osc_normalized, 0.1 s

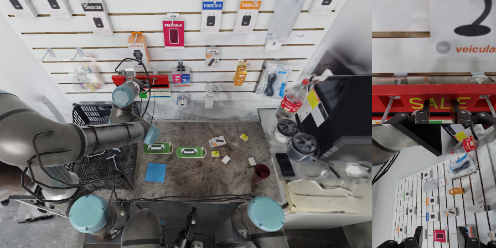R 42 -68 181, 74 -32 60, 64 3 -77, 52. L 621 205 424, 82 0 -57, 0 -100 0, 32. Camera -128 -32 1162, 55 0 -83, 0 -100 0

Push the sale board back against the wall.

[0.000, 0.000, 0.000, 0.000, 0.000, 0.000, -0.20, 0.012, 0.000, 0.001, 0.000, 0.000, 0.000, 0.27]
